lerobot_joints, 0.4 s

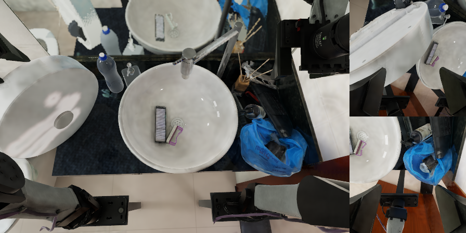R joints -12 87 110 -89 -5 -11, 272 -278 428, 41 1 -91, 1 -100 0, 84. L joints 35 97 109 -79 25 1, 316 364 400, 54 -14 -83, 37 -84 39, 86. Camera 20 0 811, 37 -3 -93, -3 -100 2
{"right_j1.pos": -11.7, "right_j2.pos": 87.2, "right_j3.pos": 110.4, "right_j4.pos": -89.2, "right_j5.pos": -5.0, "right_j6.pos": -11.2, "right_grip.pos": 96, "left_j1.pos": 35.3, "left_j2.pos": 96.5, "left_j3.pos": 108.9, "left_j4.pos": -78.8, "left_j5.pos": 25.4, "left_j6.pos": 0.8, "left_grip.pos": 99}

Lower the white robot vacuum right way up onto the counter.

{"right_j1.pos": -11.7, "right_j2.pos": 87.2, "right_j3.pos": 110.4, "right_j4.pos": -89.2, "right_j5.pos": -5.0, "right_j6.pos": -11.2, "right_grip.pos": 97, "left_j1.pos": 30.4, "left_j2.pos": 92.7, "left_j3.pos": 104.8, "left_j4.pos": -78.1, "left_j5.pos": 22.6, "left_j6.pos": 57.3, "left_grip.pos": 100}
